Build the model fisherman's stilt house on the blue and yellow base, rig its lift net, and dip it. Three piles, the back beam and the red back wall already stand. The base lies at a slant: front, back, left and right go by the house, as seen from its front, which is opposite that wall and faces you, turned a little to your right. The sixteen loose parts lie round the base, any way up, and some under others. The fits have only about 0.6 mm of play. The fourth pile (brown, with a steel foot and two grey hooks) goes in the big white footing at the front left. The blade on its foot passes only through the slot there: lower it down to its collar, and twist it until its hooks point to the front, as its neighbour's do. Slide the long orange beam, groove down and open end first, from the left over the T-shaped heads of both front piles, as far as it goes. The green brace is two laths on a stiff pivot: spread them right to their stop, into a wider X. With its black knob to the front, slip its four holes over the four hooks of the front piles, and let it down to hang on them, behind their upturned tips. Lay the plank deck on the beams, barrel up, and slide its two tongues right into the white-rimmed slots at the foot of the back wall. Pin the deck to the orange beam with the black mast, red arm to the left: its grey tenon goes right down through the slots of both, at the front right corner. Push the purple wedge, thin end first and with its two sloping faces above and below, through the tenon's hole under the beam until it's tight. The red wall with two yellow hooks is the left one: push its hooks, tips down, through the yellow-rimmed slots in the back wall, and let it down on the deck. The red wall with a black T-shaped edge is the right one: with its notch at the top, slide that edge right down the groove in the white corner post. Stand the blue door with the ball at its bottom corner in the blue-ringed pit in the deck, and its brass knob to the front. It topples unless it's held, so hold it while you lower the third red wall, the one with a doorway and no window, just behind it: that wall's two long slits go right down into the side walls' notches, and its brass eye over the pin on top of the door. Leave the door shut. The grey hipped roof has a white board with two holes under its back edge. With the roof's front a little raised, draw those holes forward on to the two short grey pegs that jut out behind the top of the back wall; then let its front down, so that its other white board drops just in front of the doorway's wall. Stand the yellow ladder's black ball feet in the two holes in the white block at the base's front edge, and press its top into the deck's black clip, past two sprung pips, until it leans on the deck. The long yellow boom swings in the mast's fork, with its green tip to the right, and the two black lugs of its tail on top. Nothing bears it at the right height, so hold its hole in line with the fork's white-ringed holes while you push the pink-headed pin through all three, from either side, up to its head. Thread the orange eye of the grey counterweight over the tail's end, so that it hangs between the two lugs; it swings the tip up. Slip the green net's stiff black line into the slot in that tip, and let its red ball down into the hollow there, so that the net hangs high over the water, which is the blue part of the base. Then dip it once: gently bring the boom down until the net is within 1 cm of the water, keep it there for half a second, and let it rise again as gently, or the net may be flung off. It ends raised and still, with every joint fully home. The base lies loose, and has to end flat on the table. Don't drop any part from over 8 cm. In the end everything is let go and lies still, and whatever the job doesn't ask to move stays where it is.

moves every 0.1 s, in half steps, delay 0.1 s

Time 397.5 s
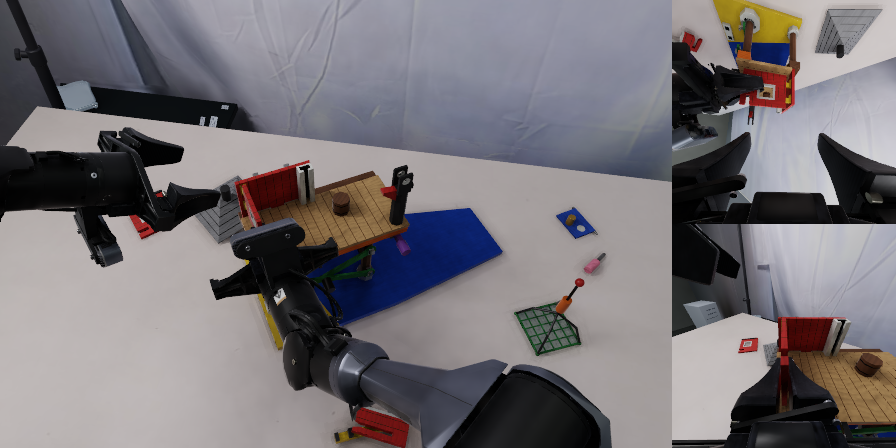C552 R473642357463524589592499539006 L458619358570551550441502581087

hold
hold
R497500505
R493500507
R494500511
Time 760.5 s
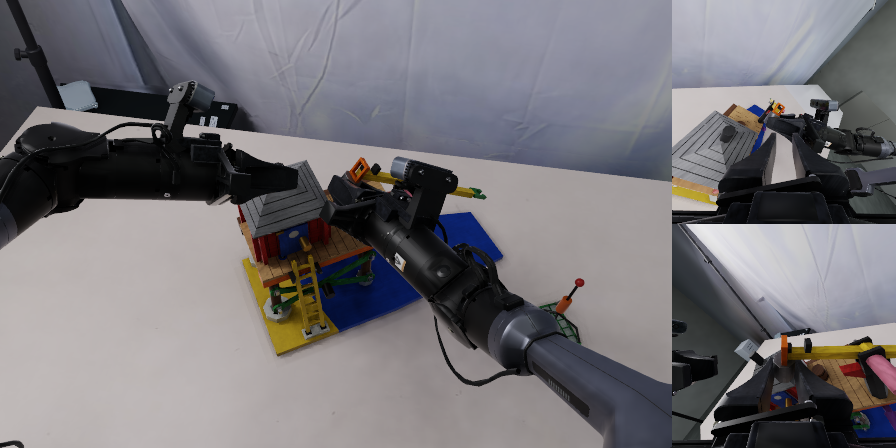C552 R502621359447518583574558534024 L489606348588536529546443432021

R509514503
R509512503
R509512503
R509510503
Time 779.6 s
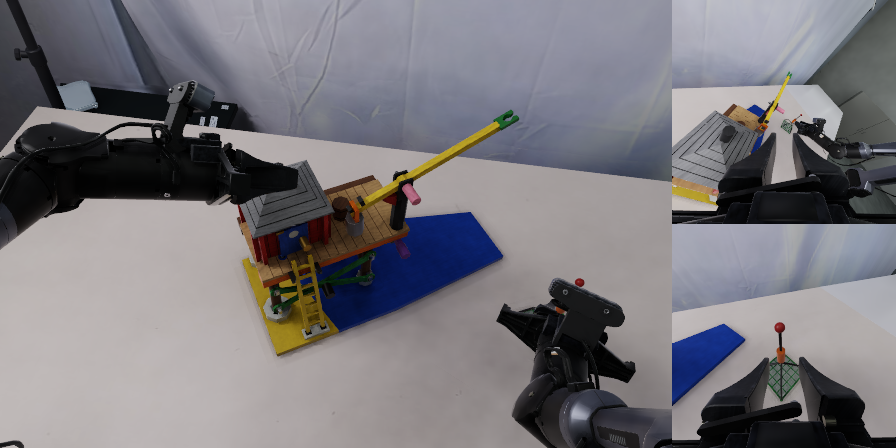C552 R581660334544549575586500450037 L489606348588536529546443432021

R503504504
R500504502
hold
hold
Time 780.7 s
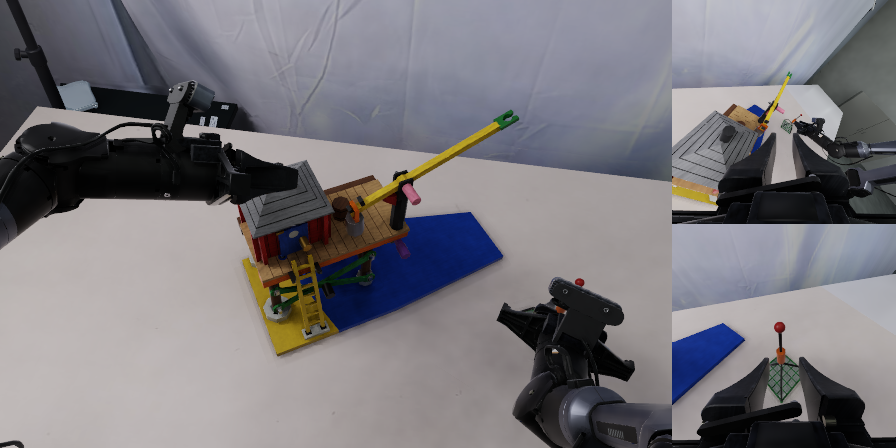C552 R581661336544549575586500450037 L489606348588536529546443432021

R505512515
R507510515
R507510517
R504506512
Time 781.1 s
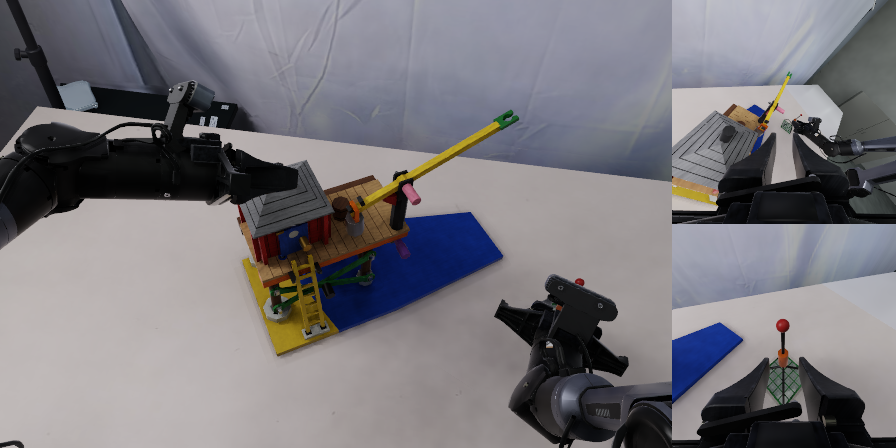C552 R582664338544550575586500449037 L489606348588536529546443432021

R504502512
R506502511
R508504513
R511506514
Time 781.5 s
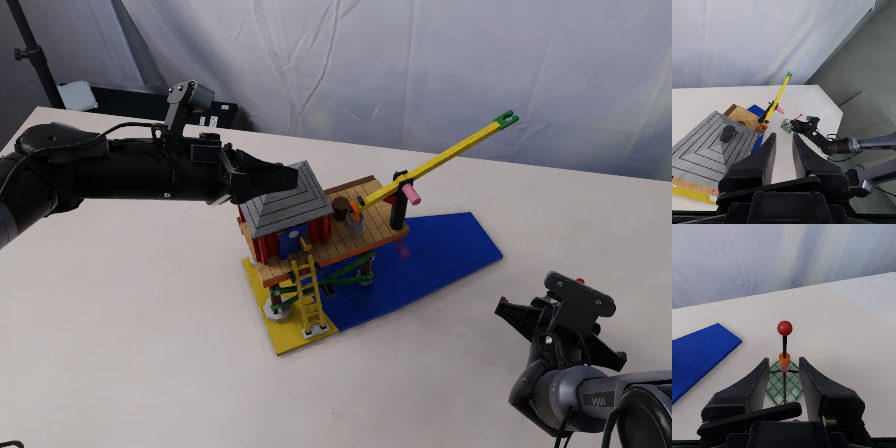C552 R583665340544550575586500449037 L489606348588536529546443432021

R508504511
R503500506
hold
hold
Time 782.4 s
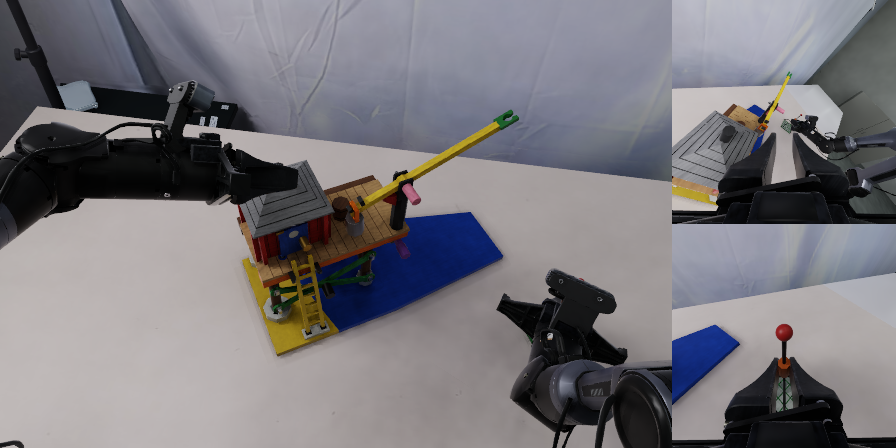C552 R584666342545549575586500449012 L489606348588536529546443432021

R498500500500500500489
R498500500500500500489
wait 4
R502472498
R502446498
R496430513499496504490
R488430528495492507490
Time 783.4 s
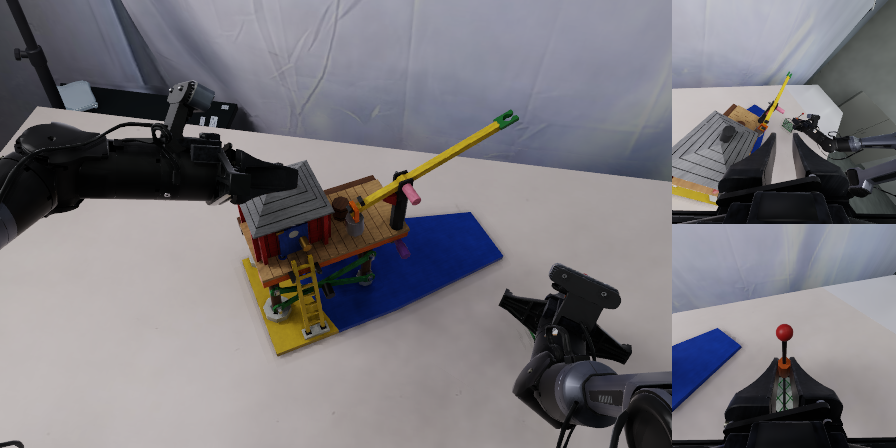C552 R584662342545549575586500449012 L489606348588536529546443432021

R482446550491484510490
R478458564489478510490
R477468571489474510490
R476468573491470510490
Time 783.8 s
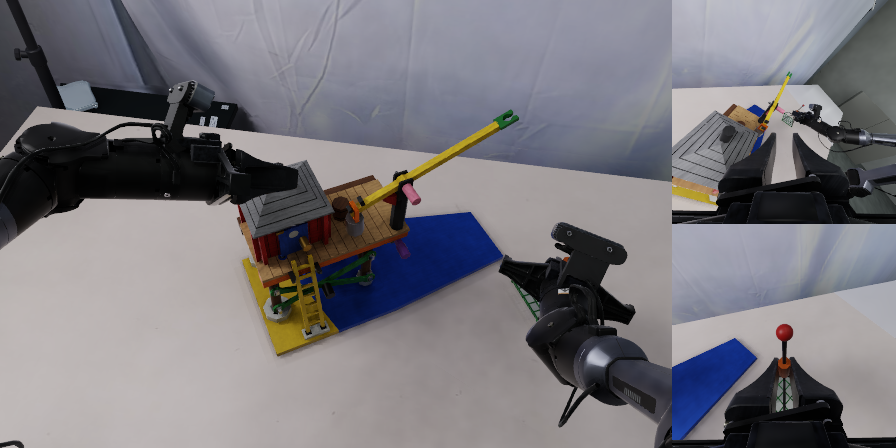C552 R581652351536553577590503456012 L489606348588536529546443432021

R478470573491468510490
R479476566491468508490
R479472566492464503490
R479468568492460503490
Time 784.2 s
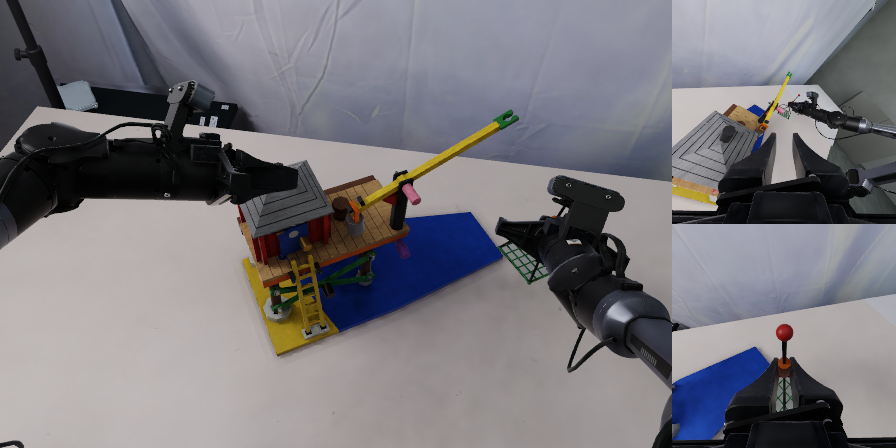C552 R577647362522556580595508468012 L489606348588536529546443432021

R485474553494466501490
R484470551498462500490
R485464553500458500490
R483454556502452502490
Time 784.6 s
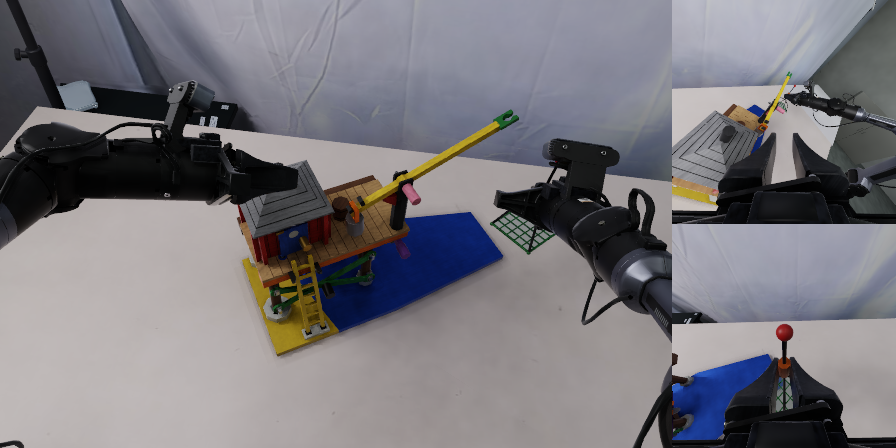C552 R574641374503558581599508490012 L489606348588536529546443432021

R482450552504452501490
R482454539504450497490
R483456531505448495490
R483458521505448493490
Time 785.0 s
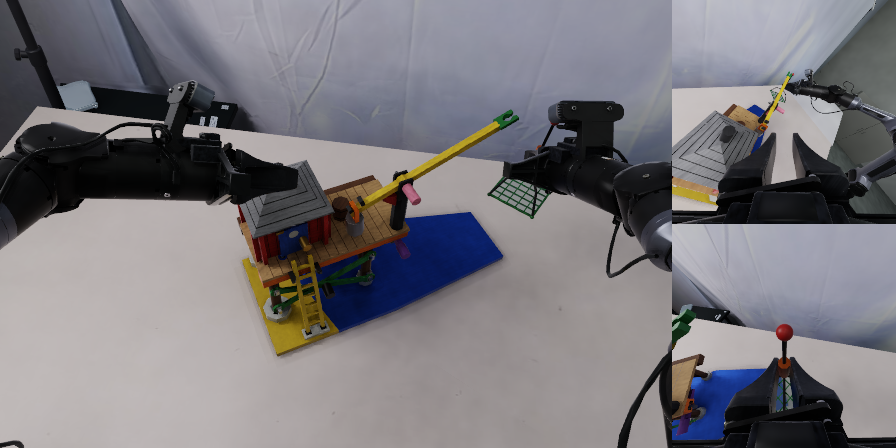C552 R571633384482555582598509515013 L489606348588536529546443432021

R484460515507448493490
R483462505509450492490
R481466497509450492490
R478472489509454492490
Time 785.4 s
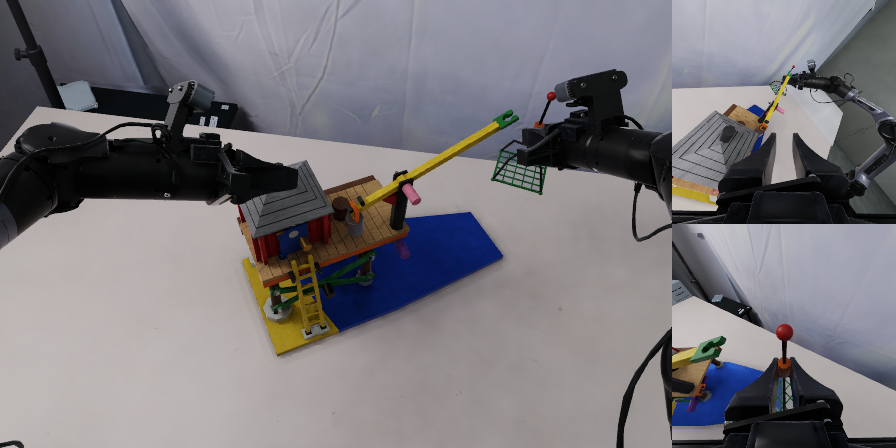C552 R569626388462552577591504542013 L489606348588536529546443432021

R473478486507458495490
R471490483504470497490
R473496482502482502490
R477502484500490502490
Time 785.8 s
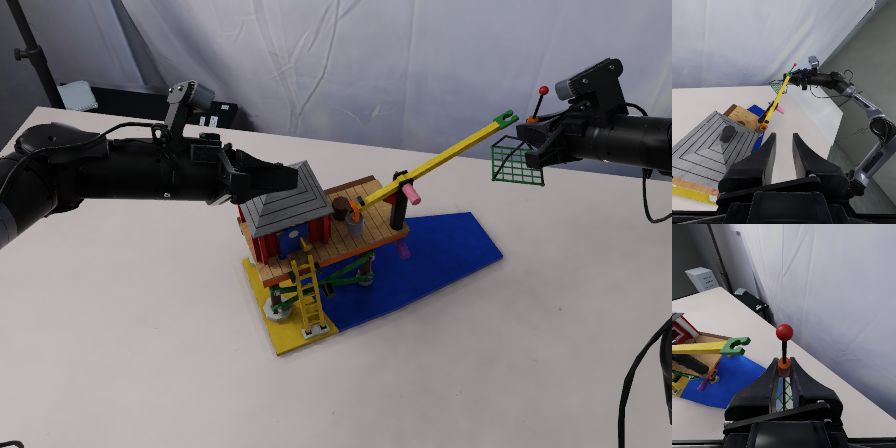C552 R565623386450551570581499559013 L489606348589536529546443432021

R477504486498494502490
R475500484
R475494484
R478490487
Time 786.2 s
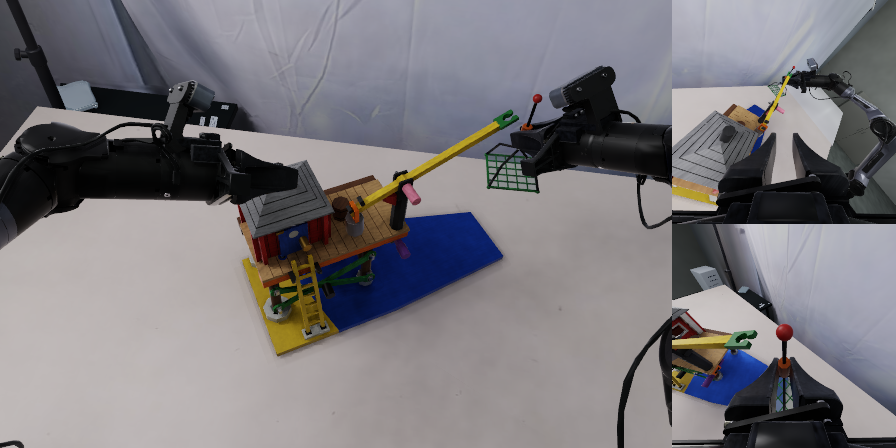C552 R564626385448552568580501560013 L489606348589536529546443432021

R484488490
R491486493
R493486495
R491484495
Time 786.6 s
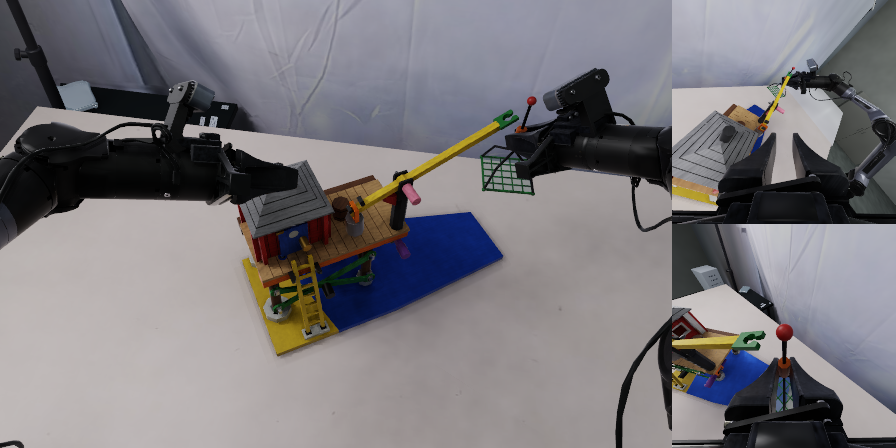C552 R562626384448552568580501560013 L489606348589536529546443432021

R491484495
R491486497504498501490
R493488497
R495488497
R495490497
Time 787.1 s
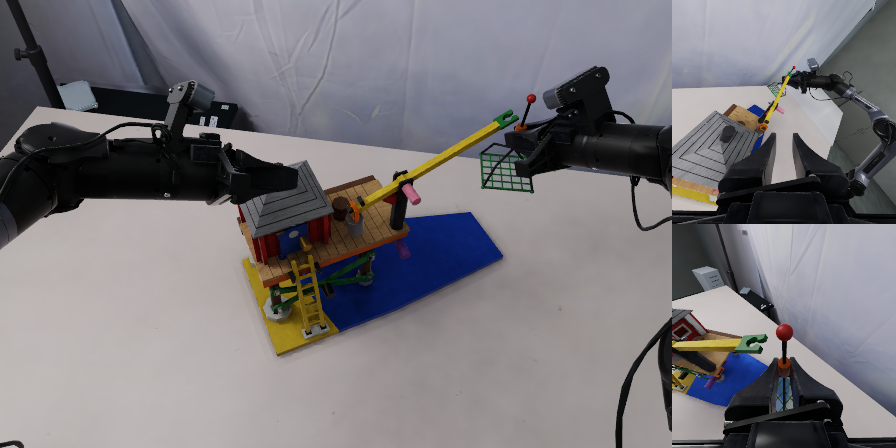C552 R562625385448551568579500561013 L489606348589536529546443432021

R495492495
R495494497
R495496497
hold
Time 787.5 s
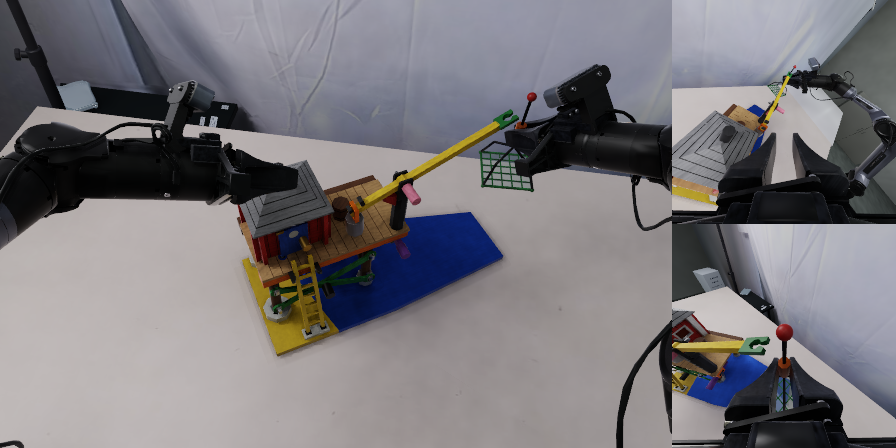C552 R561624384448550569579500561013 L489606348589536529546443432021

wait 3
R491504497
R485506496500500502490
R479506495
R481506495
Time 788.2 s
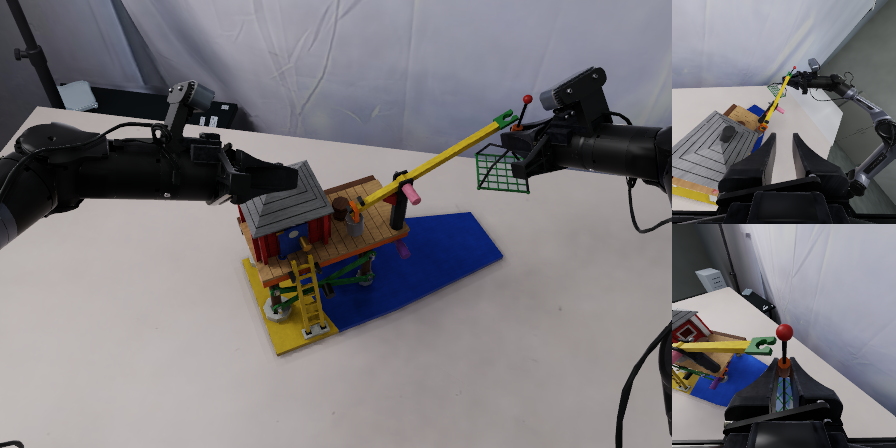C552 R559624383447550568579501562013 L489606348589536529546443432021

R483506495
R485506494
R485506496
R485506496
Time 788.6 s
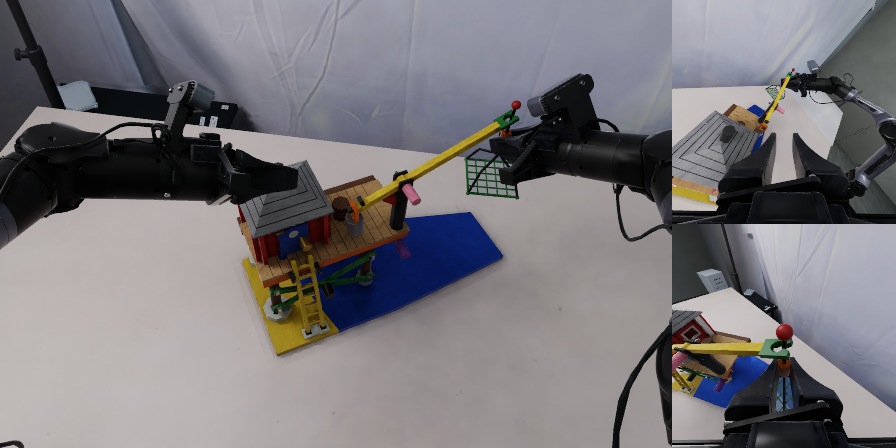C552 R556625382446550568579501562013 L489606348589536529546443432021

R492512499
R500516502
R505518503
R505514503
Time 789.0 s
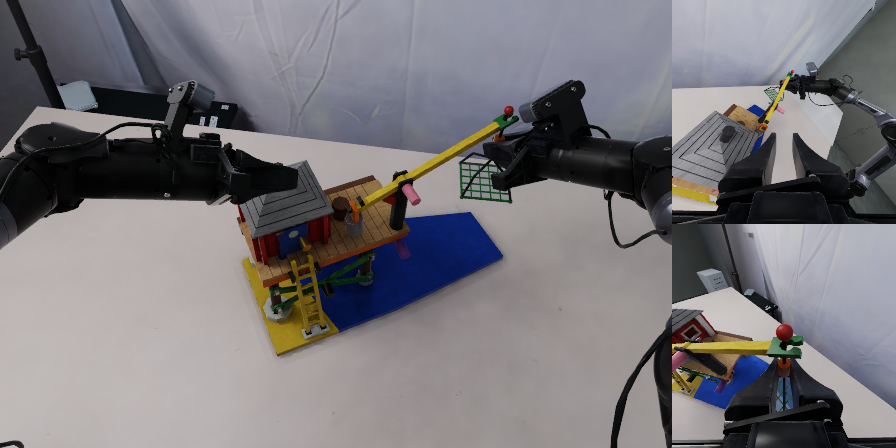C552 R554627381446549569579500561013 L489606348589536529546443432021

R507516503
R507520503
R507524503
R507522503
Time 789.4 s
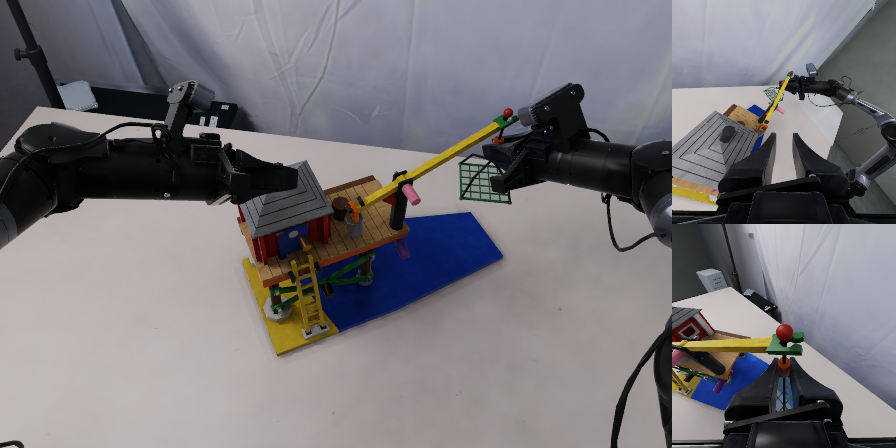C552 R554628381447549569579499561013 L489606348589536529546443432021

R505518503
R505518503
R505518503
R505518503
R505516503
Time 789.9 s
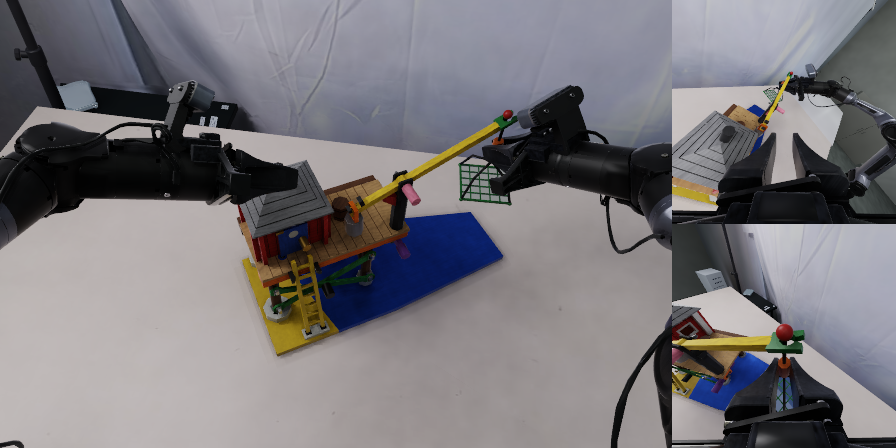C552 R554628381447548569579499561013 L489606348589536529546443432021

R505514503
R502508502
R502504502
hold
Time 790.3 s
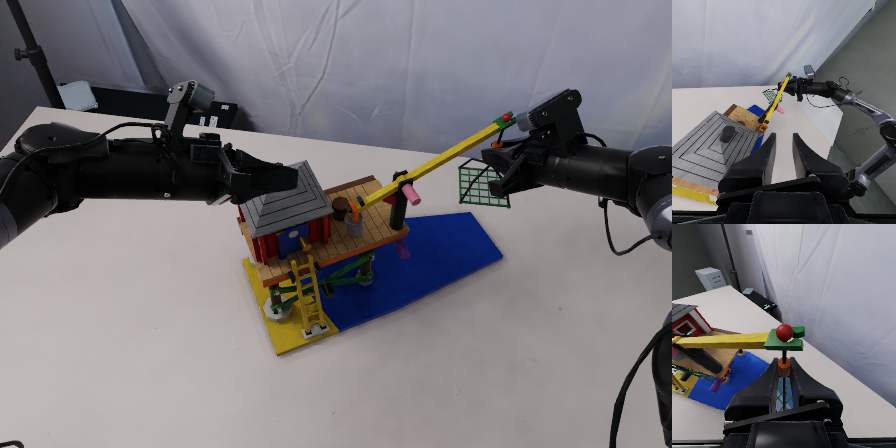C552 R554630382447549569579500561013 L489606348589536529546443432021

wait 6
R500498500500500500514
R498500500500500500513
R498500498500500500510
R496500499
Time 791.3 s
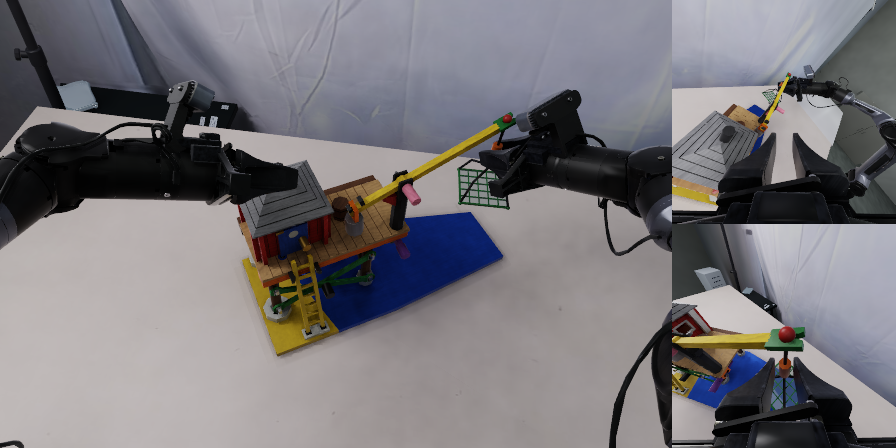C552 R554630382447549569579500561023 L489606348589536529546443432021

R503496491
R508490485
R513488480
R514484477
R511482478
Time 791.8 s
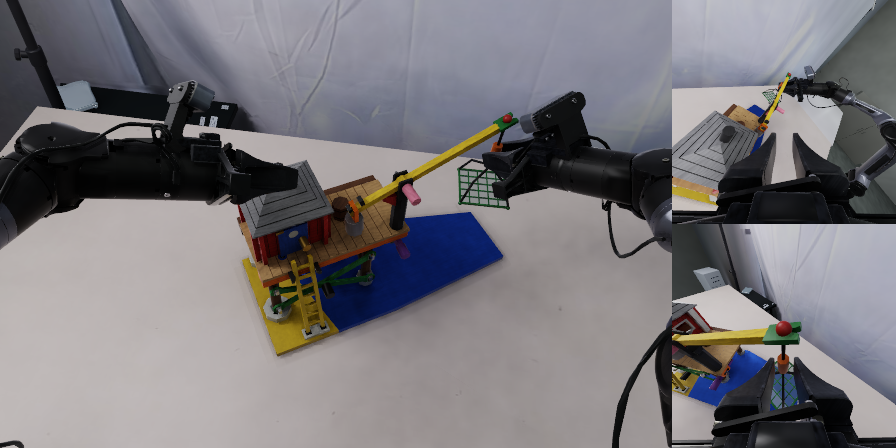C552 R556630381448550569580501560024 L489606348589536529546443432021

R507484479
R507484479
R506486477
R505488481
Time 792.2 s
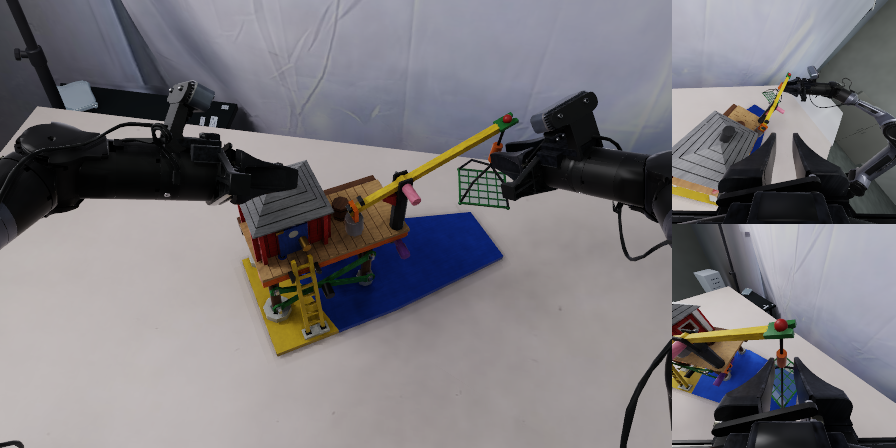C552 R558628379448549570580501560024 L489606348589536529546443432021

R502492486
R498494488
R496494488
R496494488
R498494488
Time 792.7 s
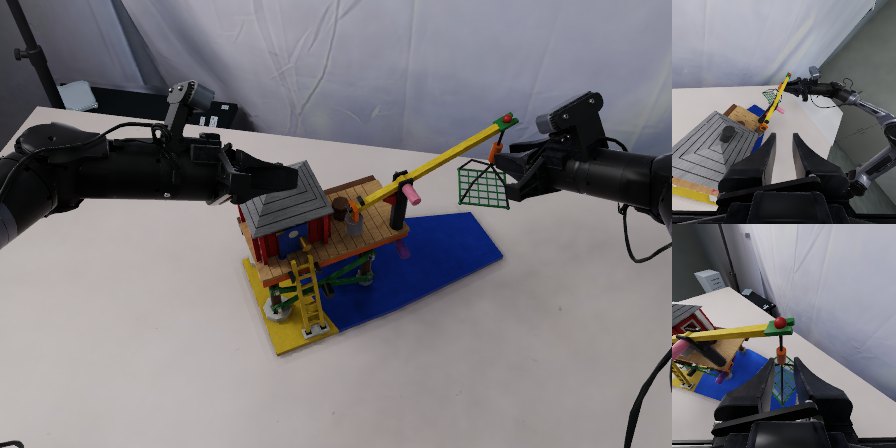C552 R558628378447549570580501560024 L489606348589536529546443432021

R499494492
R499496496
hold
hold
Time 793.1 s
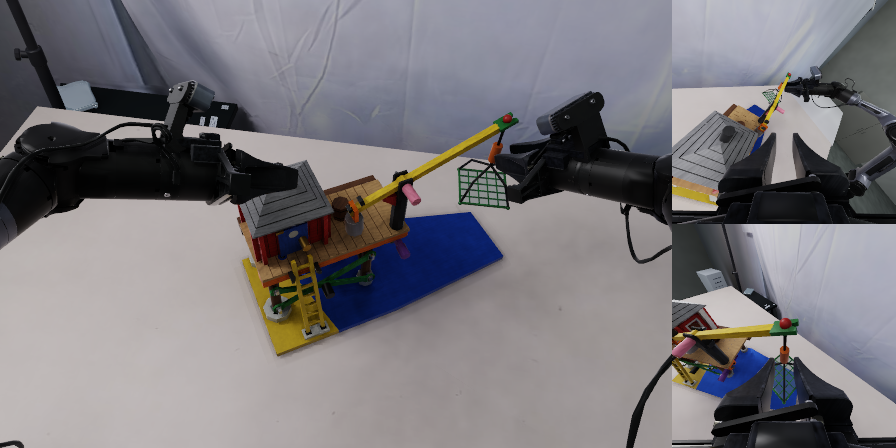C552 R558627377447549569579500561024 L489606348589536529546443432021

hold
R520496489495508495483
R541490479492514489483
R556492481487526484493
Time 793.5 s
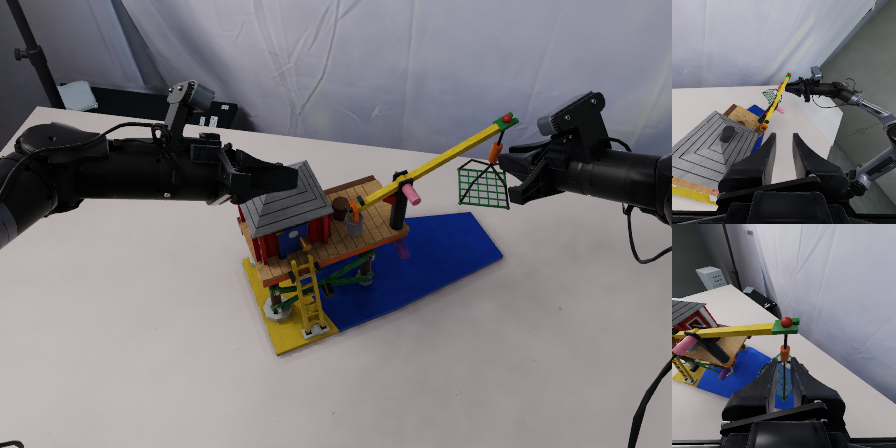C552 R559627376448551569580499560011 L489606348589536529546443432021

R561498490487534480500
R565502499488542478500
R566502505492544477500
R563494512500544476500
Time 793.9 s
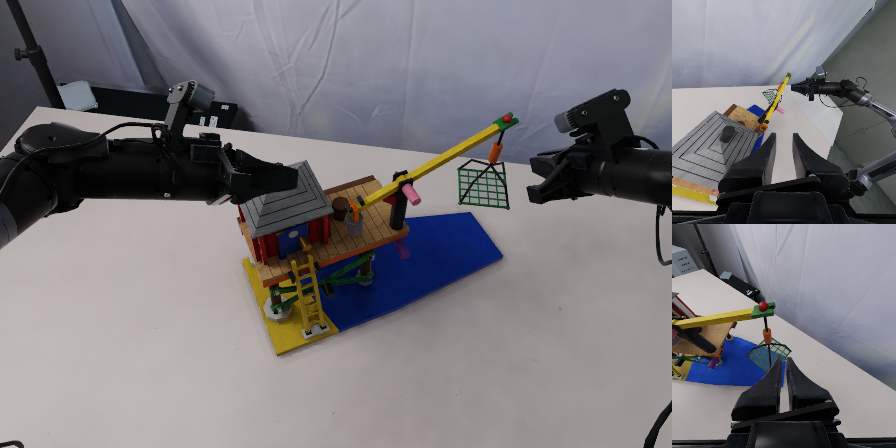C552 R569626373467561572588494546005 L489606348589536529546443432021

R558484517506544477500
R552470522514542475500
R549460524520540476500
R535446529529534477500
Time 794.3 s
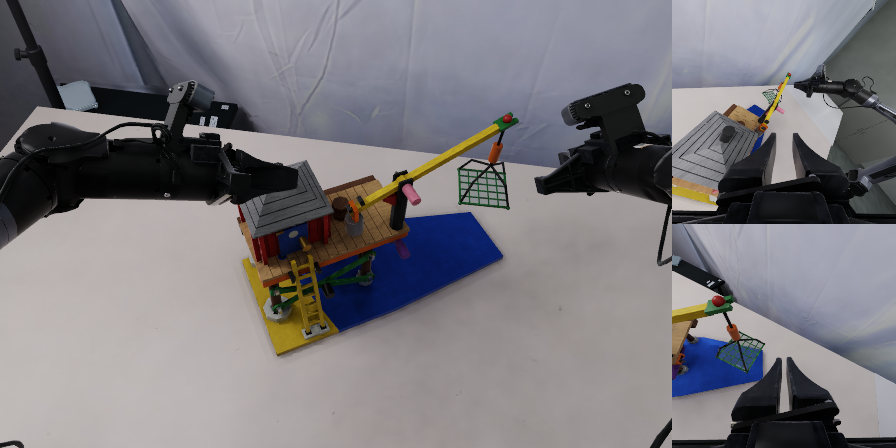C552 R579624374493563577595480525005 L489606348589536529546443432021

R524436533535528478500
R502424536543518481500
R486418539548510484500
R459418535551498488500
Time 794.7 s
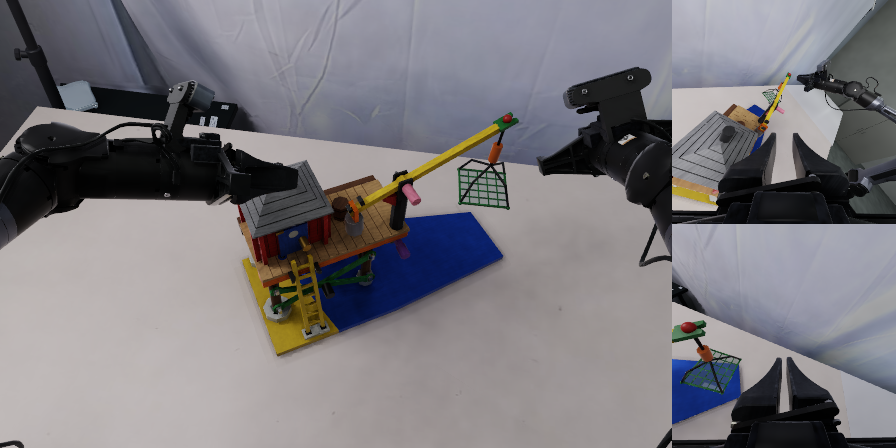C552 R583616379512549586594466506005 L489606348589536529546443432021

R438418533551490491500
R431432524544484495500
R442452516532482499500
R431460511529474501500
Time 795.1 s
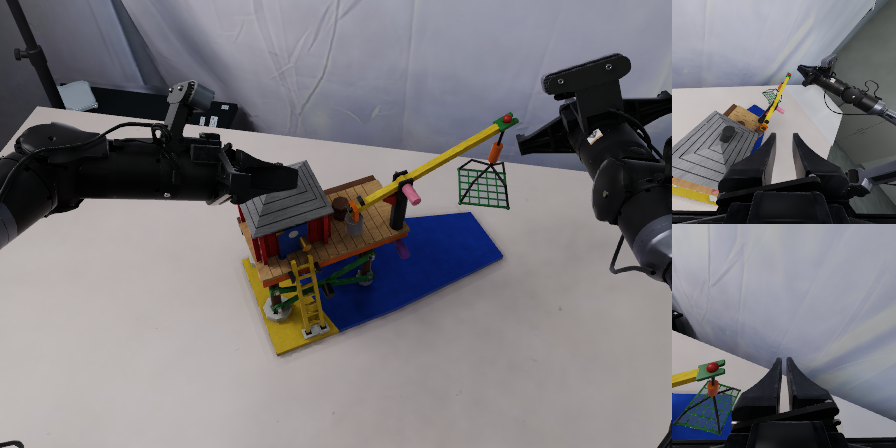C552 R575606383511528595592460501005 L489606348589536529546443432021

R439468508521476503500
R423474503521470505500
R409480499519466507500
R415486498517468507500
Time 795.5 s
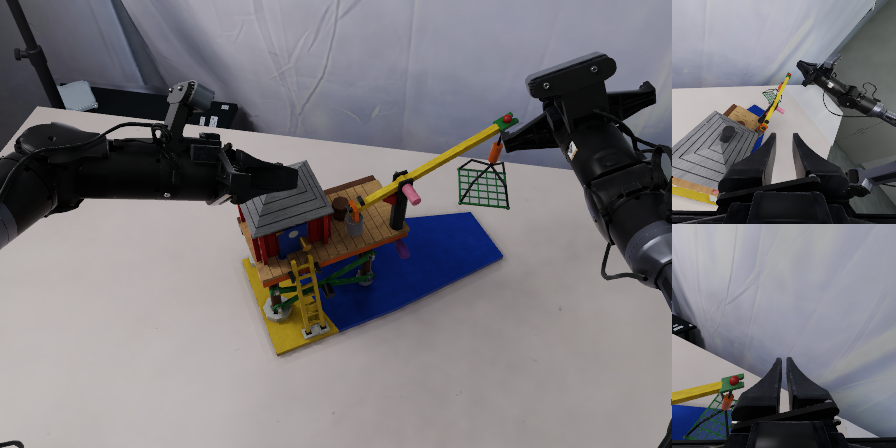C552 R569603384503519598591459505005 L489606348589536529546443432021

R411498490512464508500
R411508486508462509500
R416512485505464507500
R428518482501468508500
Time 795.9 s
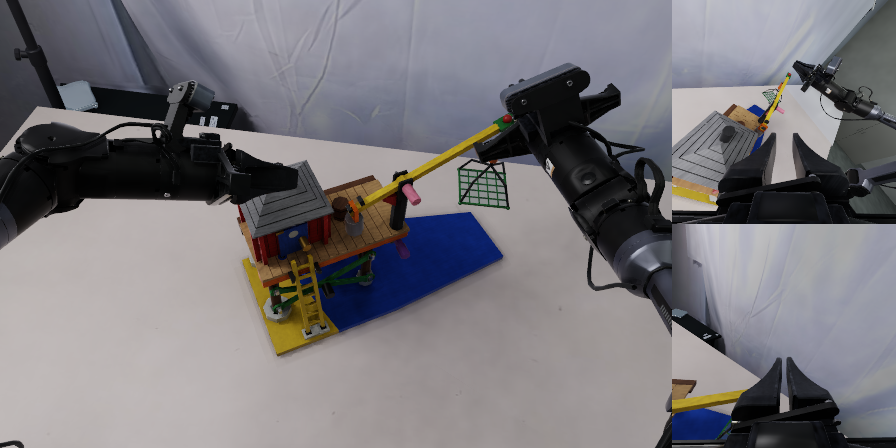C552 R557603383485513598590462518005 L489606348589536529546443432021

R438524482499470508500
R446526483497474509500
R453522486499478508500
R466524491499484506500
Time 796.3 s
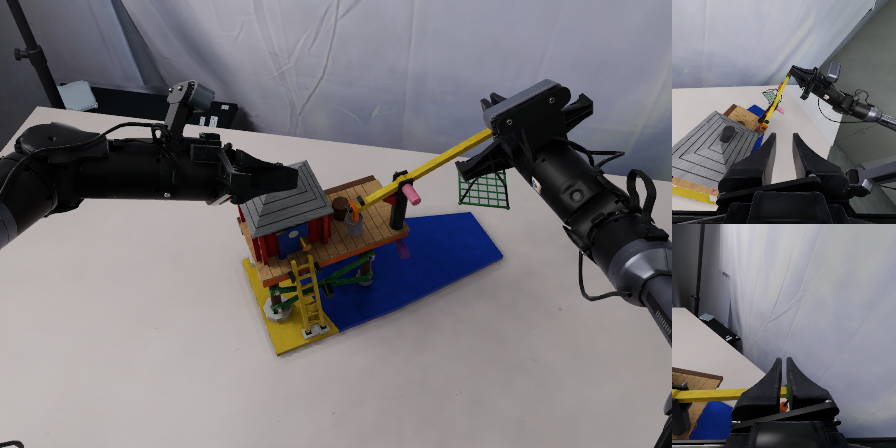C552 R548606380470512595587464533005 L489606348589536529546443432021

R475524496499488506500
R482526499499492504500
R484528501501494504500
R486528502501494504500
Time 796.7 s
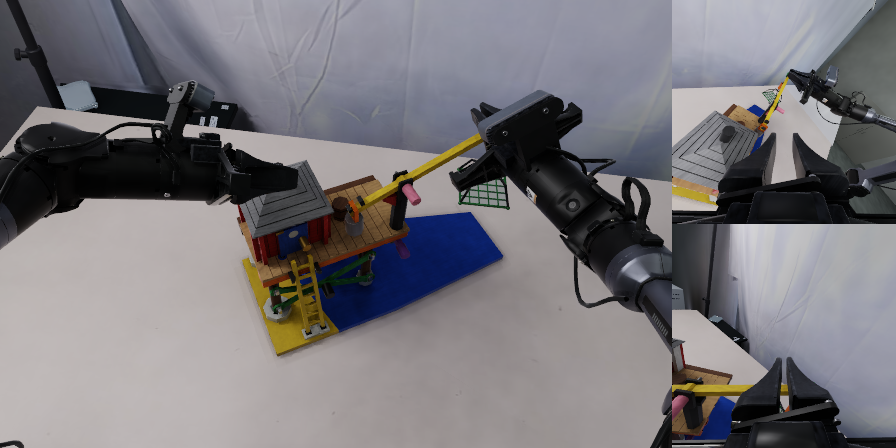C552 R545609378466512593586465536005 L489606348589536529546443432021

R486526502501496506500
R488520502501496506500
R488512502501496506500
R488508504501496504500
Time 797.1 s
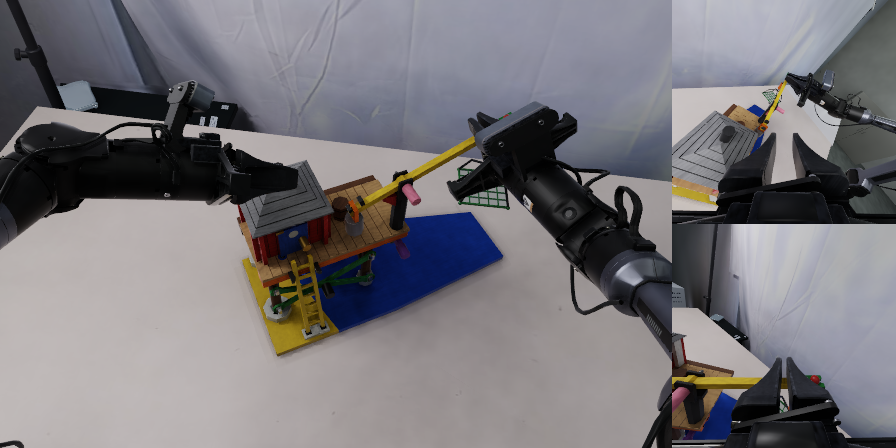C552 R545612378465513593586466537005 L489606348589536529546443432021

R488506504501496504500
R488506504501496504500
R488504504501496504500
R490502502
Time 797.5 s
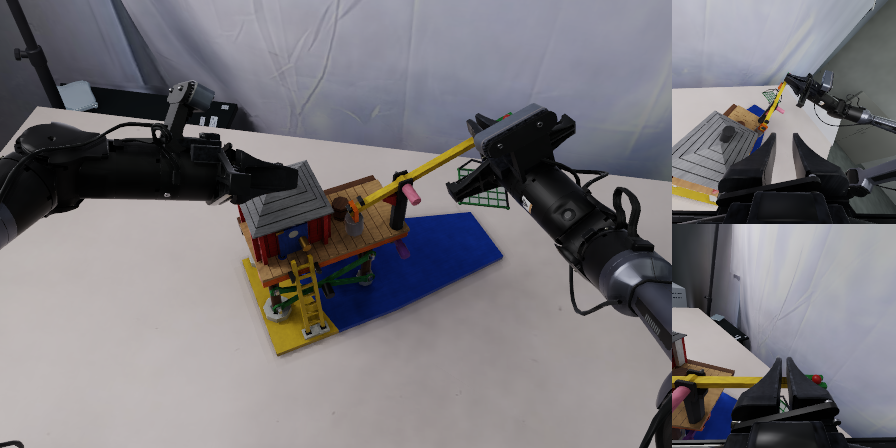C552 R545613378465513593586466537005 L489606348589536529546443432021

R494500501
R496498501
hold
hold
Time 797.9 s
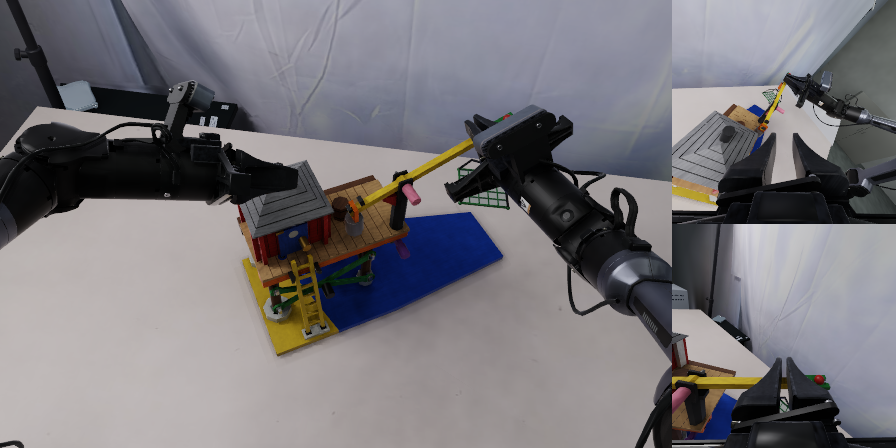C552 R544613378464512593586467538005 L489606348589536529546443432021

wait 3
R492504501500500502500
R484508501501498504500
R486510498
R493512497
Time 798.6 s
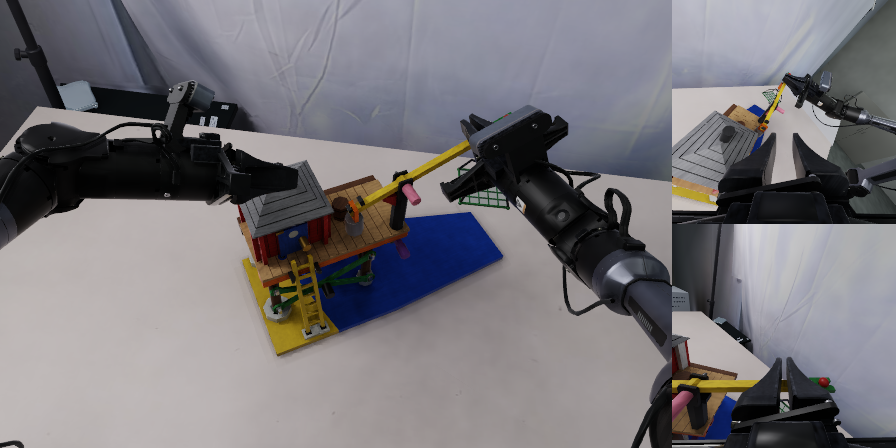C552 R543613379463511592587468538005 L489606348589536529546443432021

R502514498
R508514499496500503500
R508516501495500507500
R508518501493500509500
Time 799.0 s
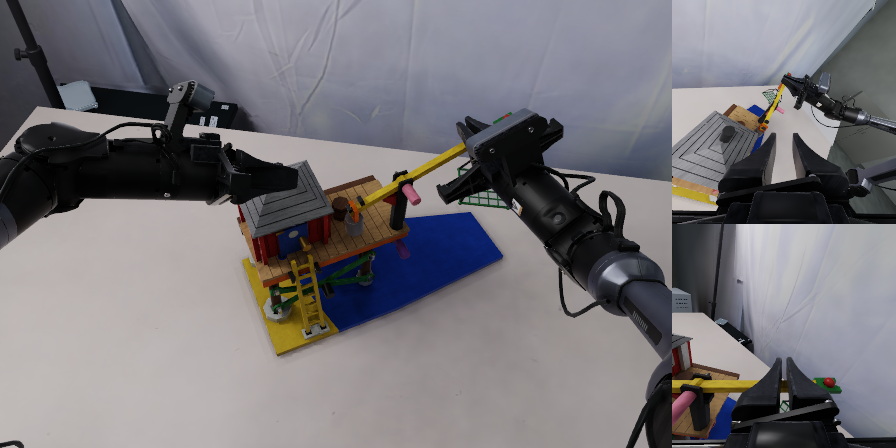C552 R542614379462510592587469539005 L489606348589536529546443432021

R510522500490500514500
R514526502489500518500
R514530502487500522500
R514536502486500525500
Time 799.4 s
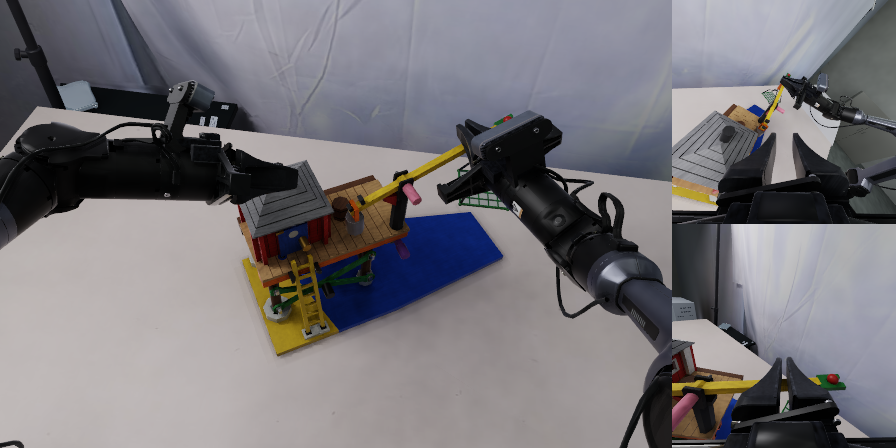C552 R542616379461510592589478540005 L489606348589536529546443432021

R514542502482500527500
R514544500483498529500
R512546500481498530500
R510548498481498532500
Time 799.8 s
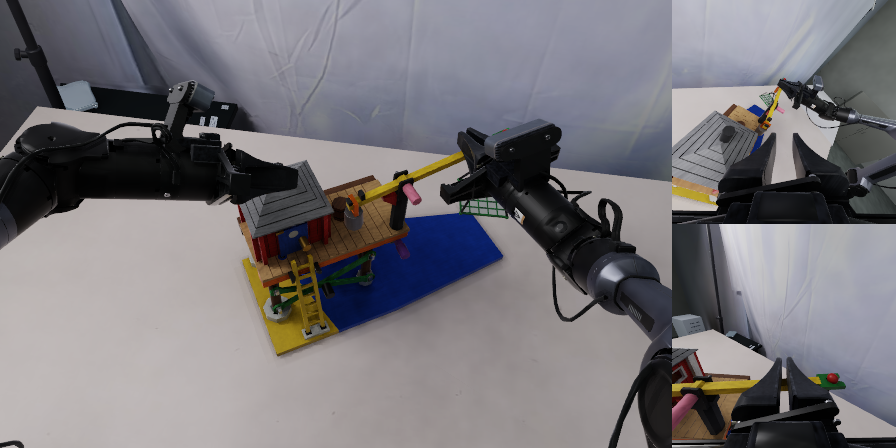C552 R544621380459510591591496541005 L489606348589536529546443432021

R508548499481498534500
R508548499481498534500
R506544497481500534500
R505544495481500534500
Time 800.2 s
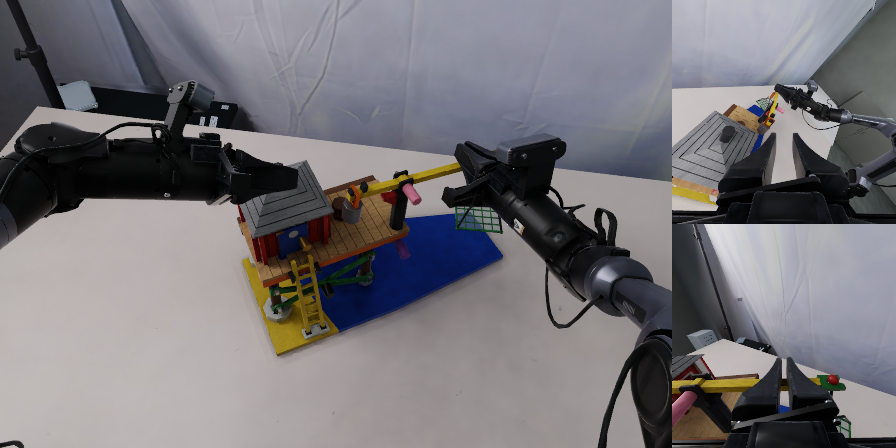C552 R544627380456510589589517542005 L489606348589536529546443432021

R503540495483500531500
R503536495484500527500
R506528497489500520500
R503522495490500516500
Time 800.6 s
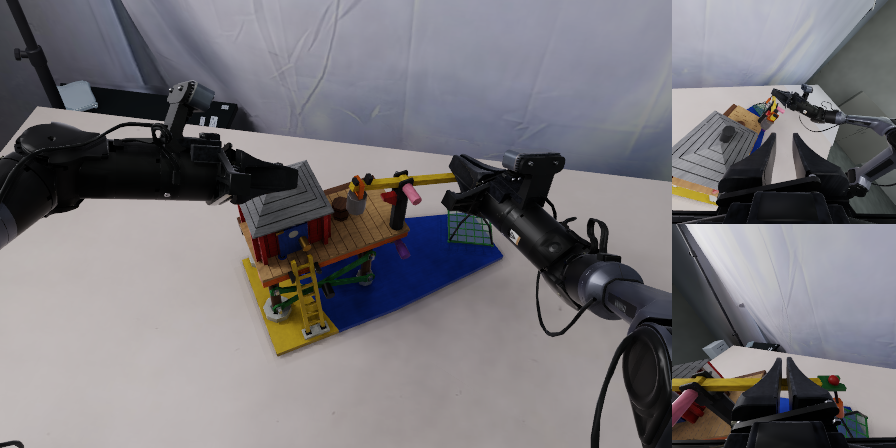C552 R543632380454510588585535540005 L489606348589536529546443432021

R501520496492500513500
R499522494490500514500
R499522494490500514500
R497522494490500514500
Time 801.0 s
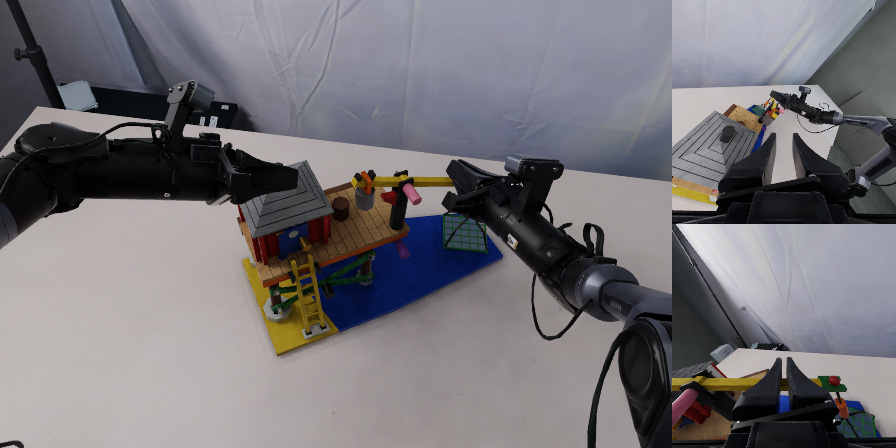C552 R543634380453509588582542539005 L489606348589536529546443432021

R497518496492500512500
R499516496493500509500
R499512496497500505500
R501510496
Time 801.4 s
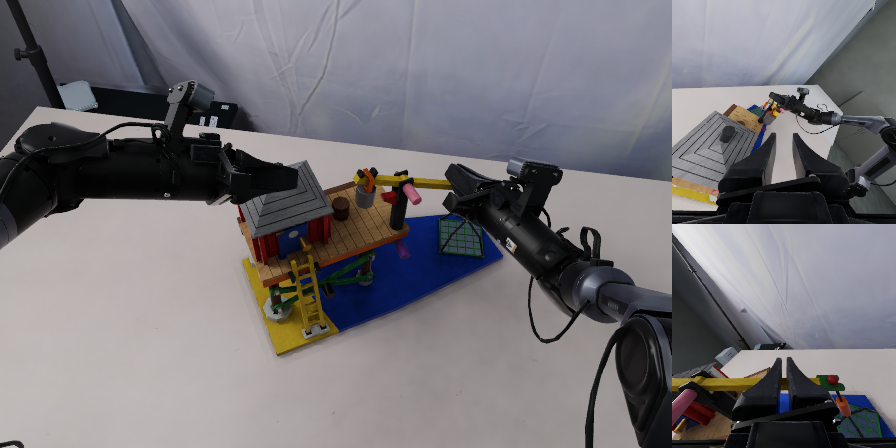C552 R543636380453509588579549537005 L489606348589536529546443432021

R501510496
R501508496
R499508496
R499508496
